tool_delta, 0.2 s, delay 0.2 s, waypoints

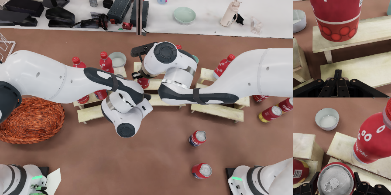R 23 721 480, -17 90 40, 92 0 39, 66. L 9 866 414, 15 69 71, 98 0 -21, 0. Camera 938, 5 90 44, 100 -5 0

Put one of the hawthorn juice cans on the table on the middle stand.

R499500515500500500460 L492498505500499500500
